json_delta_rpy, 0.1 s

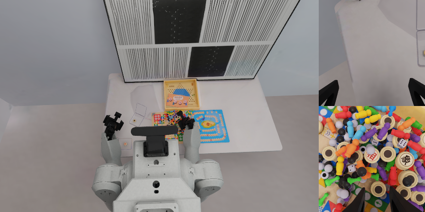R 461 -195 41, 42 25 -87, 50 -87 0, 32. L 467 312 169, 78 -1 -63, -35 -85 -41, 89. Camera -81 -17 1420, 46 -1 -89, -4 -100 -2

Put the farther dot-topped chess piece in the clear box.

{"right": {"position": {"x": -0.3, "y": 2.1, "z": 0.0}, "rotation": {"roll": 0.0, "pitch": 0.1, "yaw": -0.1}, "grip": 0.36}}
